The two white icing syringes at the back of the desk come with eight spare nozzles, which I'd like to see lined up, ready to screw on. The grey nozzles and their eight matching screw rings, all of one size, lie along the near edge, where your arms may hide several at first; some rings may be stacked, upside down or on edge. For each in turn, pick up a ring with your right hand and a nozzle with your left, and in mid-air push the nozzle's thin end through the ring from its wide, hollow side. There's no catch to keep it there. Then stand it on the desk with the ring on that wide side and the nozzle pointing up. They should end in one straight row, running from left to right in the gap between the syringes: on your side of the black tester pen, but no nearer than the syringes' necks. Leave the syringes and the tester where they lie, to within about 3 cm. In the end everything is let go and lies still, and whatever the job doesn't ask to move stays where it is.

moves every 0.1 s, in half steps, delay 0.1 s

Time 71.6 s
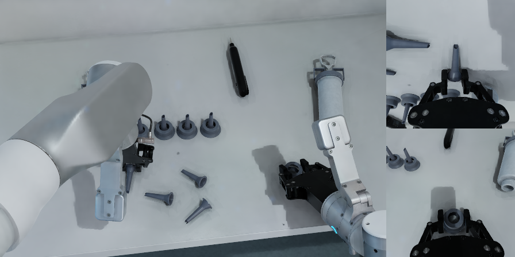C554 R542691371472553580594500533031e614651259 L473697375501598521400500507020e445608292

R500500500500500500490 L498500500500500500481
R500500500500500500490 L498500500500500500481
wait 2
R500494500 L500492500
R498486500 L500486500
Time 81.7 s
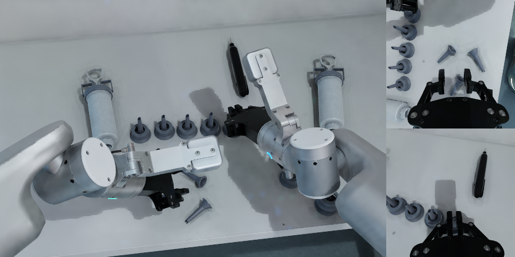C554 R517687398464553577591500542006e588643284 L495682358542583537519532407028e415621274

R502508500 L486504507468548558500
L488506505465548550500
L490504507474536534500
L496504508483524521500
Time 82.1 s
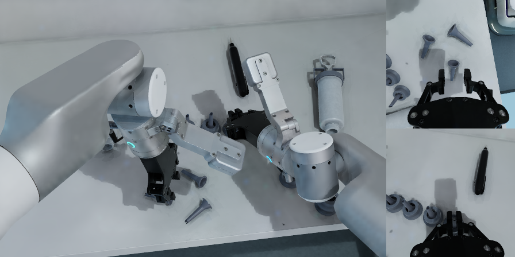C554 R518689398464553577591500542006e588643284 L492684358515599504477508403028e436607289

L498504504491510509500
Le522490505
Le508490502
L496498504
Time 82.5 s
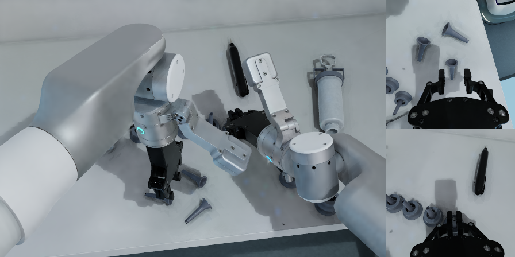C554 R518689398464553577591500542006e588643284 L491685358509600497470500405028e446605292

hold
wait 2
R500498500500500500539 L500500500500500500506
R500498498500500500539 L500500500500500500506
R507488484500502500531
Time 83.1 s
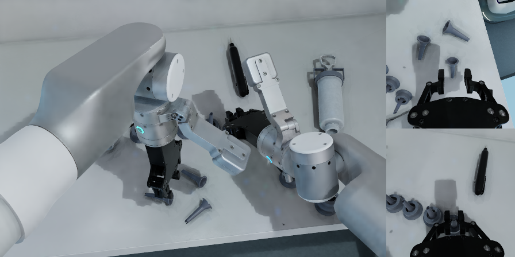C554 R518689398464553577591500542022e589643283 L491685358509600498470500405031e447604292

R516480473498502500511 Le508482502
R535476446 Le510480503
R553476425500504500500 L494498504
R572488404500508500500
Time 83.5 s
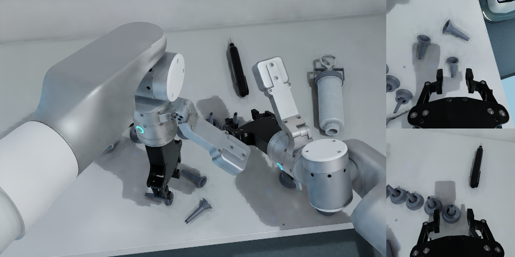C554 R523685391466553578592500540043e597645278 L491685359508600498470501405033e447602292

R573494392500506502500 L502502496
R577500393500506500500 L500502498
R575498398500508500500 L500502500e510480501
R553496425e554500431 Le512478501
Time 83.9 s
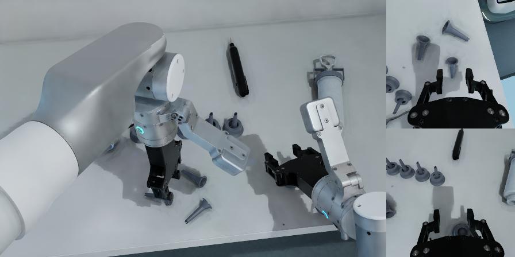C554 R541684368471553580594500534043e615647262 L492685358510599497470500405033e448601292

R535498448e533500450 L494496504
R516498475
R506500492
hold
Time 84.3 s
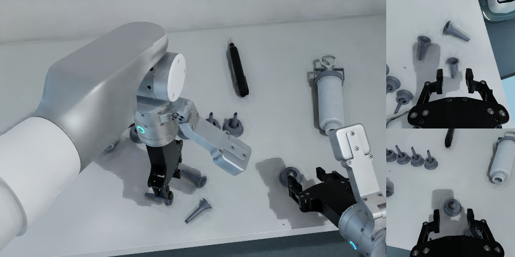C554 R545684362472553580594500533043e622647254 L492685358508600498470500405033e448600292

hold
hold
hold
hold
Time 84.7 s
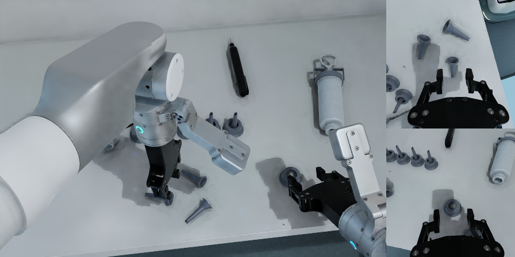C554 R545684362472553580594500534043e622647254 L491685358509600498470500405033e448599292

hold
hold
R496508508 L502512500
R493516516 L502522500
R490532529 L500542500498502502500
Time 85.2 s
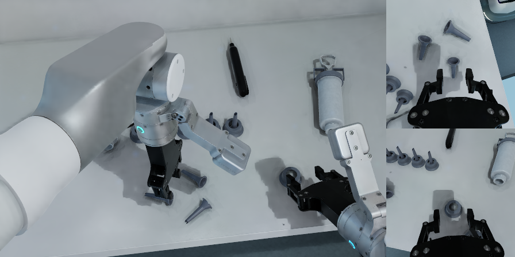C554 R544685362471553580594500534043e621648255 L492686359509600498470501405033e449600292

R489540541500502500500 L498554500
R490544535 L500554496
R492540528 L498548496
R497528518 L498532498
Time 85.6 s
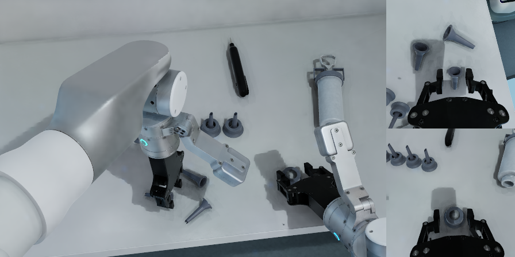C554 R542692369472553580594500533043e616650258 L492694359508600498469500405033e452605293

R499516510 L498522498
R502506504 L500510498e506496500
L498506498e504492500
L496500502
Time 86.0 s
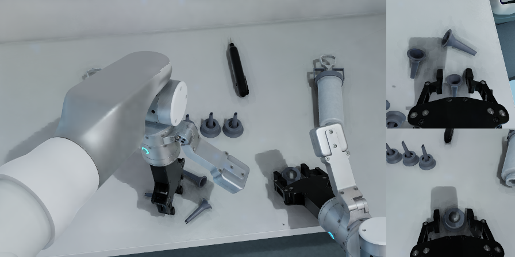C554 R542695370472553580594500533043e614651259 L492698358508600497469500405033e453606293

hold
hold
hold
hold
R500500502500500500478 L500500500500500500466
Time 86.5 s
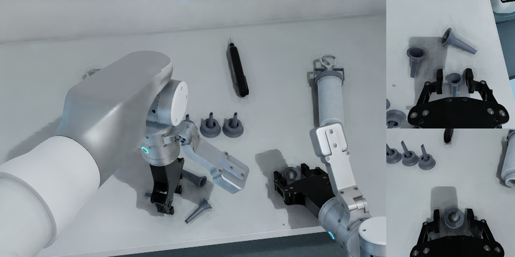C554 R542695370472553580594500533043e614651259 L492698359508600497469500405033e454606293

R500500502500500500478 L500500500500500500466
R500500500500500500485 L500500500500500500478
R500500500500500500491 L500500500500500500481
R500500500500500500491 L500500500500500500481
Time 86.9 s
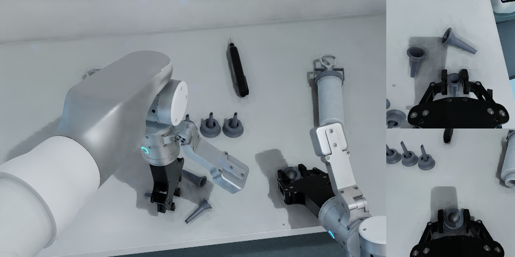C554 R542695371472553580594500533031e614651259 L492698359508600497469500405020e453605293

R500500500500500500490 L500500500500500500481
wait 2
R498492500 L500492500
R498484500 L500484500502502498490
R492460499 L504468502512514493490
R490440499 L508456506521526487490
R478422499502496500490 L511448511537544482490
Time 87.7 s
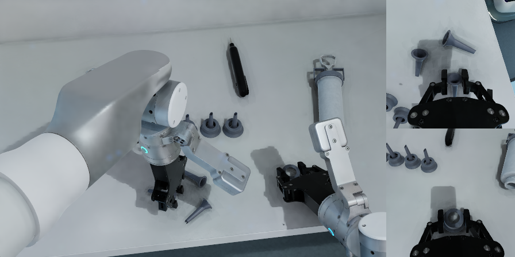C554 R540689370472554580594500533031e614650261 L494693359513599504460509409020e445601291

R470416496502494500490 L517448513552558477490
R466412498502494500490 L518448507559562480490
R464410498502492500490 L516452507565560484490
R462410498502492502490 L520454503569560488490
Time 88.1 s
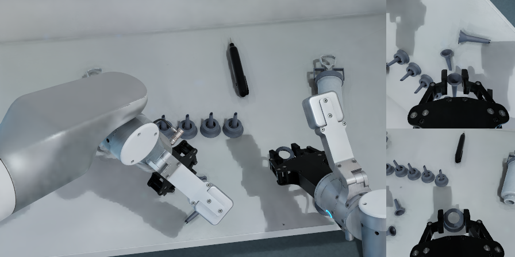C554 R534673369469554578593500537031e613648264 L499682363535587535431549447020e428593286

R464410498502494502490e474498526 L518456503571556492490
R462412496502494500490e470498528 L520456503572552497490
R462410494502494500490 L518456507576546501490
R464410496502494500490 L520458505580540503490
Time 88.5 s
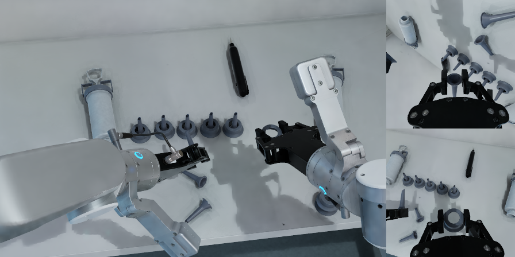C554 R527657368465554577591500541031e608647270 L504672365556559559423563510020e418592280

R464410498502494502490 L522460503582536505490e477544489
R462414498502494502490 L522468501584532507490e486558495
R460416497502494500490e481458547 L520466505584524505490
R452440499e483454545 L520470505582516509490
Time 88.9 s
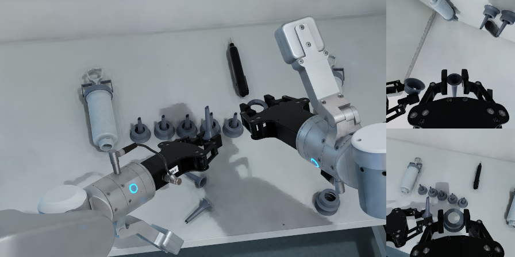C554 R520643367462554575590501545031e602644277 L508663367568524569428541557020e416598279

R451462507504498498490 L524472502580512509490
R454490503 L520484501558508508490e521558509
R466502504 L514496501536504504490e506554500
R484504503e501484510 L500496506516498499490
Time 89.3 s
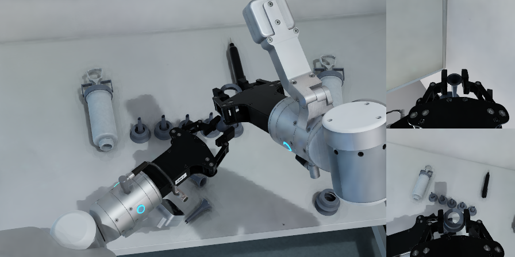C554 R511636367461553575589500546031e598639283 L513656368574494567433503574020e421607282

R494502500e510482507
R506498504
hold
hold
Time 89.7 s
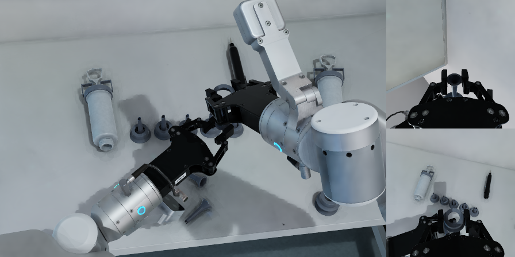C554 R509637367461553575589500546031e598637284 L512656369573491567432500574020e421610282

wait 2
R502502502 L500500498
R500506502 L500498498
R500514502 L500486500
R500522500e516492499 L498476502e483498489
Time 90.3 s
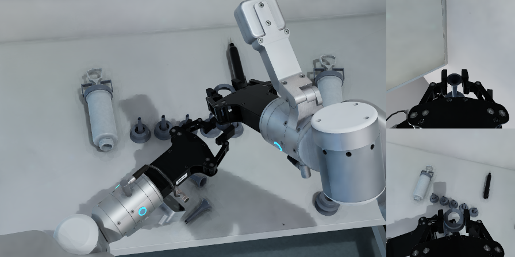C554 R510637368461553576589500546031e598637284 L513656368573491567432500574020e421610282

R502526498e518490497 L496466504e479496487
R502520500 L494468502
R498512500 L496478500
R500510498 L498482502
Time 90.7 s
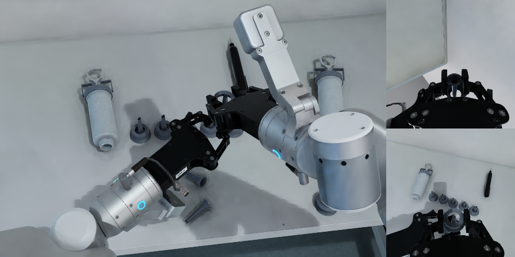C554 R510641368461553576589500546031e600636284 L513651368573491567432500574020e418609280

R500508498 L498490502
R500506498 L498494502
L496496502
L498496502
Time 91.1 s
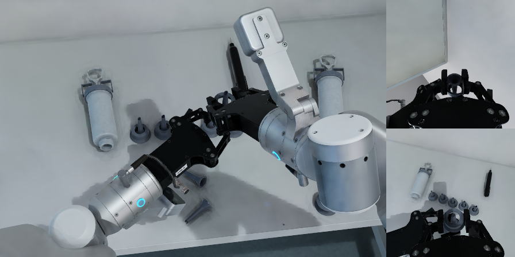C554 R510642368461553576589500546031e600636284 L513650368573491567432500574020e418608280

L498496502
hold
hold
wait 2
R500500500500500500514
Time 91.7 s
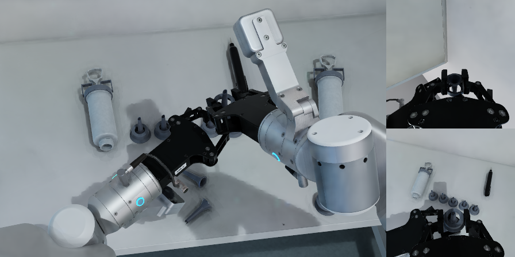C554 R510642368461553575589500546031e600636284 L513649368573491567432500574020e418608280

R500500500500500500510
R500500500500500500507
hold
hold
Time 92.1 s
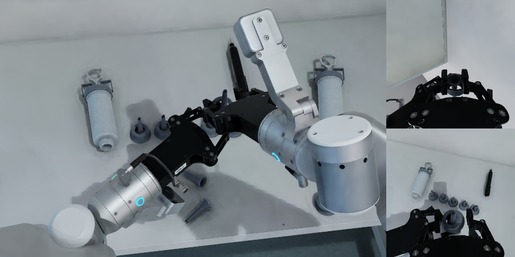C554 R510642368461553575589500546040e600636284 L513649368573491567432500574020e418608280

hold
R500494502
R498490504
R498484504
R500480506
R500486506
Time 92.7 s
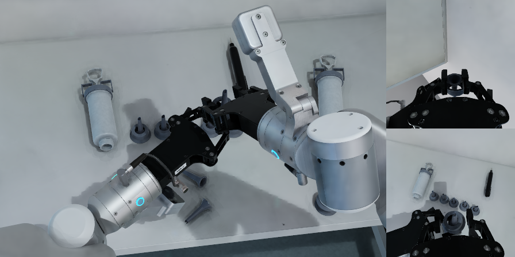C554 R509641368461553575589500546040e600636284 L512649368573491567432500574020e418608280

R502492504
hold
hold
hold
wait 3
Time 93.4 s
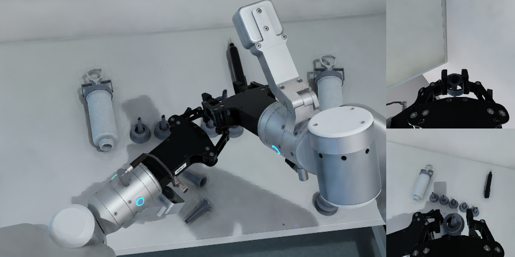C554 R509639368461553575589500546040e600635285 L512649368573491567432500574020e418608280

hold
hold
R500500500500500500460
R500500500500500500460
R500500500500500500473
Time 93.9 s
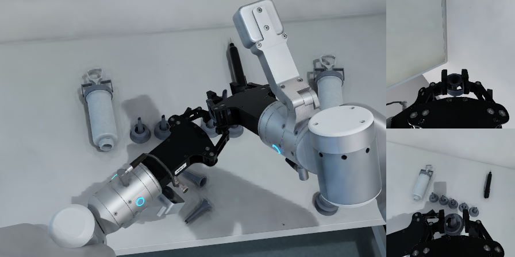C554 R509639368461553575589500546018e600635285 L513649368573491567432500574020e418608280

R500500500500500500493
hold
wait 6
L500500502500500500514
L500500502500500500509
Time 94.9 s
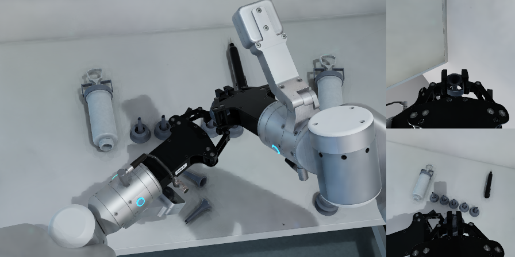C554 R509639368461553575589500546006e600635285 L513649368573491567432500574021e418608280

L500502500500500500506
L502502496
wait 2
R498500500 L502504498
R498498500 L502506498
R500498502 L500516498
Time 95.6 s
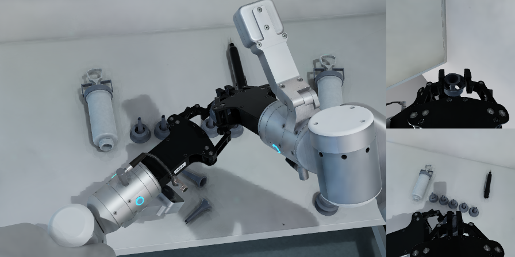C554 R510639369461553575589500546006e600635285 L512650369573491568432500573028e418608280

R502498504 L500524496
R515522523 L489532485498500500500
R525546542e520494493 L477532477496500500500
R542584559498506500496 L470532474478498501500
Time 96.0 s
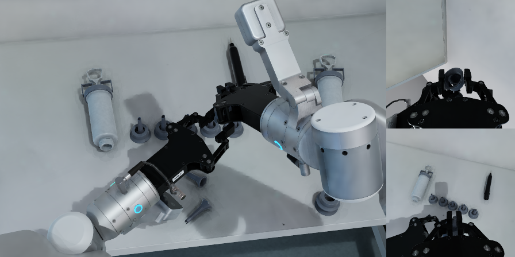C554 R512643373460552575589500546006e601635284 L510654366573491568432501574028e416609279

R546602567 L467530476460494501500
R550614571498504500496 L479524491438488500500
R552616571498506498496 L490528501424482497500e471466478
R550614569 L502518506422476495500e489472491
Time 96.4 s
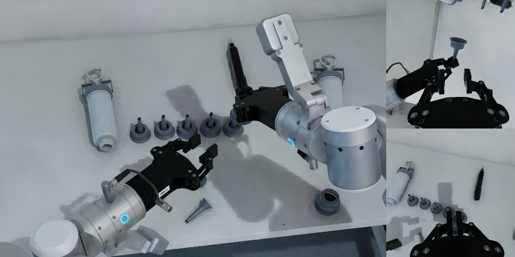C554 R520660386462552577590500544006e603635283 L506663363568518571427526564028e411605275

R544612565500504500496 L501522510420470497500
R535600548 L505520510424464499500
R524592532 L509520511426460501500
R509568515 L509526509428454503500
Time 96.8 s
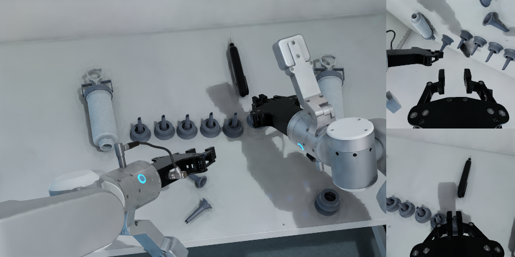C554 R528679398464551578591500542006e600637283 L504671364551558563417553518028e414600277

R504552502 L509524513432450506500
R498532498 L511528511435446510500
R496522498e488514495 L511528511437444512500
R496510498e490512495 L514532507443444516500
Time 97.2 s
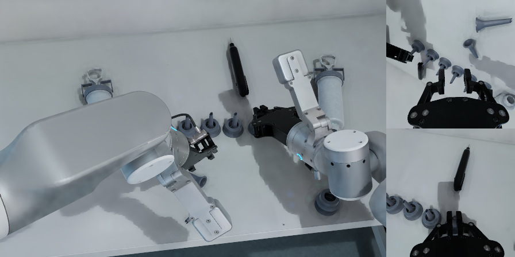C554 R529688399464552578591500542006e597639283 L503678366526588540419542460028e430599287

R496508496 L511532509449444519500
R498504498 L516524503465458514500
R496504498 L514516503479472511500
R496504498 L506510500490488505500
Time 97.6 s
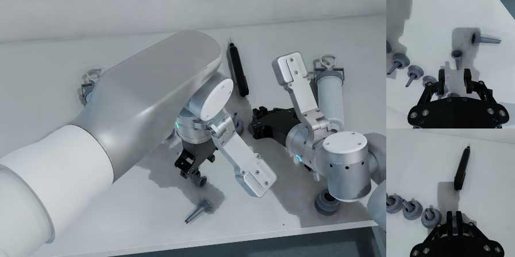C554 R529689399464552578591500542006e596640283 L504683367505599516436515425028e454603293

L508504499
hold
hold
hold
R500498500500500500539 L502500498498498500506
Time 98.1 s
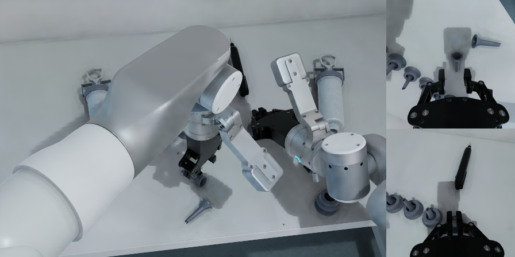C554 R528689399464552578591500542006e597640282 L505684367503599513438512422028e459604293

R500498498500500500539 L502500500500500500506
R507488484500500500531
R516478471500500500511
R536472444 L496500502
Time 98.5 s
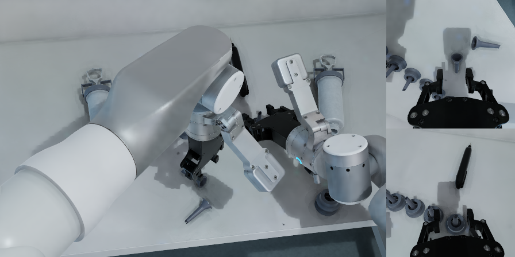C554 R530687396464552578591500542043e601641279 L505684367503599513438512422033e459604293

R547472419
R563480398498498500500 Le504486500
R565484388498496500500 Le506486500
R571488386 L498496504
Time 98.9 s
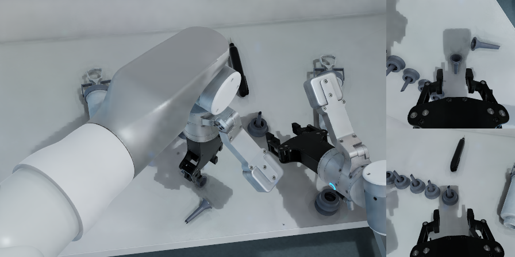C554 R540683380464552577591501542043e616640270 L505685367504599513439512422033e459603293

R571488384500496500500
R567488388 L502502498
R565488394498496498500e570444408 L500502498
R547492421e546454431
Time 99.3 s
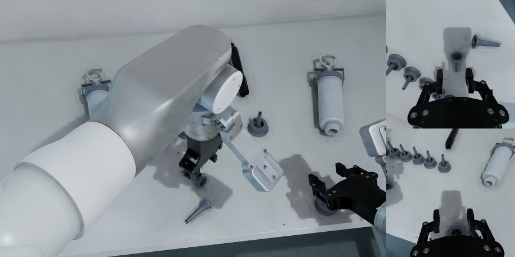C554 R554680358462552576590500544043e633632252 L505684367503599513438512422033e460603293

R533494446
R512498473
R503498490 Le506490500
R496498498 Le506490500
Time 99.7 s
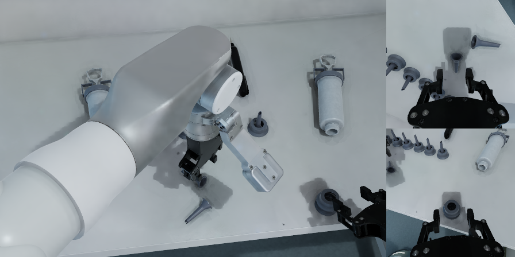C554 R560680349462553576589500545043e639625244 L505684367504599513438512422033e460602293

L498498502
hold
hold
hold
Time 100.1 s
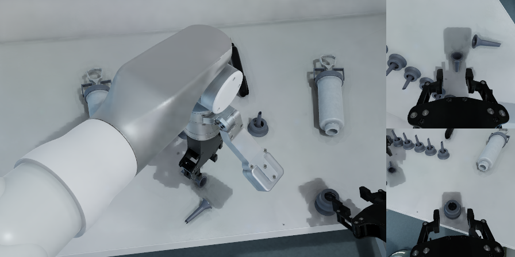C554 R560679349462553576589500545043e639625244 L505684367503599513438512422033e460601293

hold
hold
hold
hold
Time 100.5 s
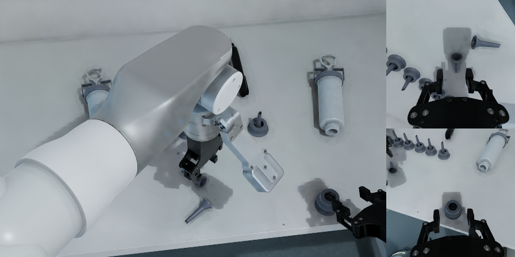C554 R560679349462553576589500545043e639626244 L505684367503599513438512422033e460602293

R498508508 L500510500
R493516516 L498522498
R486534527 L498542496
R482544537 L496554496
R484546533 L498554496
